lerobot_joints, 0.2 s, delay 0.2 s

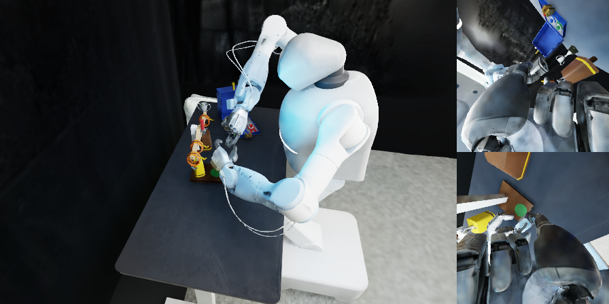R joints 134 -27 -52 117 -129 -4 -3, 398 -24 178, 53 -3 -85, -19 -98 -9, 35, tips -55 -71 199, -52 -114 199, -27 -76 98, -7 -80 92, 11 -87 83. L joints 59 -48 4 92 -64 -15 26, 401 0 165, -18 -95 -27, 98 -19 4, 45, tips -52 70 199, -52 126 199, -22 76 100, -3 78 94, 16 85 83. Camera 309 932 973, 7 -74 -67, -100 -10 0
{"right_j1.pos": 133.6, "right_j2.pos": -26.8, "right_j3.pos": -51.6, "right_j4.pos": 116.6, "right_j5.pos": -129.4, "right_j6.pos": -3.5, "right_j7.pos": -3.4, "right_grip.pos": 37, "right_thumb_x.pos": -55.1, "right_thumb_y.pos": -71.4, "right_thumb_z.pos": 198.6, "right_index_x.pos": -51.9, "right_index_y.pos": -114.3, "right_index_z.pos": 199.4, "right_middle_x.pos": -27.4, "right_middle_y.pos": -75.8, "right_middle_z.pos": 98.3, "right_ring_x.pos": -7.0, "right_ring_y.pos": -79.7, "right_ring_z.pos": 92.4, "right_little_x.pos": 10.6, "right_little_y.pos": -87.4, "right_little_z.pos": 83.4, "left_j1.pos": 58.8, "left_j2.pos": -48.2, "left_j3.pos": 4.1, "left_j4.pos": 92.3, "left_j5.pos": -64.2, "left_j6.pos": -15.0, "left_j7.pos": 25.8, "left_grip.pos": 47, "left_thumb_x.pos": -51.8, "left_thumb_y.pos": 69.8, "left_thumb_z.pos": 198.8, "left_index_x.pos": -51.8, "left_index_y.pos": 126.3, "left_index_z.pos": 199.4, "left_middle_x.pos": -22.1, "left_middle_y.pos": 76.0, "left_middle_z.pos": 99.8, "left_ring_x.pos": -2.7, "left_ring_y.pos": 77.8, "left_ring_z.pos": 94.5, "left_little_x.pos": 15.8, "left_little_y.pos": 84.7, "left_little_z.pos": 83.5}

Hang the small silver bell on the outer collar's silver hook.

{"right_j1.pos": 133.6, "right_j2.pos": -26.8, "right_j3.pos": -51.6, "right_j4.pos": 116.6, "right_j5.pos": -129.4, "right_j6.pos": -3.5, "right_j7.pos": -3.3, "right_grip.pos": 0, "right_thumb_x.pos": -55.1, "right_thumb_y.pos": -71.4, "right_thumb_z.pos": 198.6, "right_index_x.pos": -51.8, "right_index_y.pos": -114.1, "right_index_z.pos": 199.3, "right_middle_x.pos": -27.4, "right_middle_y.pos": -75.8, "right_middle_z.pos": 98.3, "right_ring_x.pos": -7.0, "right_ring_y.pos": -79.7, "right_ring_z.pos": 92.3, "right_little_x.pos": 10.6, "right_little_y.pos": -87.4, "right_little_z.pos": 83.4, "left_j1.pos": 58.5, "left_j2.pos": -47.2, "left_j3.pos": 4.1, "left_j4.pos": 92.1, "left_j5.pos": -64.6, "left_j6.pos": -15.5, "left_j7.pos": 25.1, "left_grip.pos": 48, "left_thumb_x.pos": -51.8, "left_thumb_y.pos": 69.8, "left_thumb_z.pos": 198.8, "left_index_x.pos": -51.8, "left_index_y.pos": 126.4, "left_index_z.pos": 199.4, "left_middle_x.pos": -22.1, "left_middle_y.pos": 76.0, "left_middle_z.pos": 99.8, "left_ring_x.pos": -2.7, "left_ring_y.pos": 77.8, "left_ring_z.pos": 94.4, "left_little_x.pos": 15.7, "left_little_y.pos": 84.8, "left_little_z.pos": 83.4}
